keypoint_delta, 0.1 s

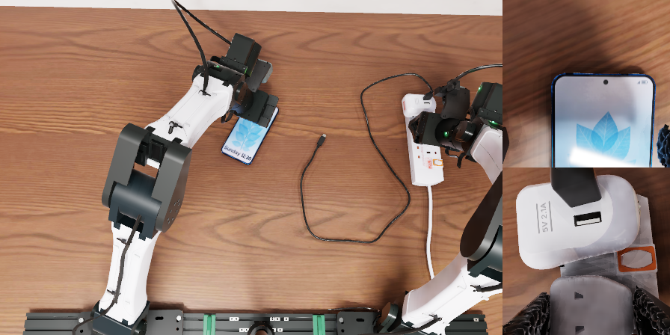R 405 856 397, -14 84 53, 98 20 -6, 48. L 19 863 442, 28 92 26, 88 -14 -45, 89. Camera 898, 2 94 33, 100 -2 0

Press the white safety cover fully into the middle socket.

R485506487568511501482487507 L504496501504500500496500503
